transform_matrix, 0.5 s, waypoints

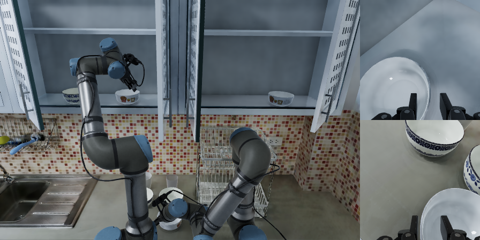R 260 102 87, 61 31 -73, 63 -75 20, 31. L 556 263 718, 57 -22 -79, -60 -76 -23, 31. Camera -774 10 1057, 93 -1 -37, -1 -100 0
right matrix: 0.482 0.630 0.609 0.260 0.584 -0.749 0.313 0.102 0.653 0.205 -0.729 0.087; gripper: 0.031
left matrix: 0.551 -0.605 0.575 0.556 -0.607 -0.763 -0.222 0.263 0.573 -0.226 -0.788 0.718; gripper: 0.031

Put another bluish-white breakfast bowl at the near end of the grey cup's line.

right matrix: 0.295 0.810 0.507 0.253 0.331 -0.584 0.741 0.153 0.897 -0.051 -0.440 0.247
left matrix: 0.551 -0.605 0.575 0.556 -0.606 -0.764 -0.222 0.263 0.573 -0.226 -0.787 0.718
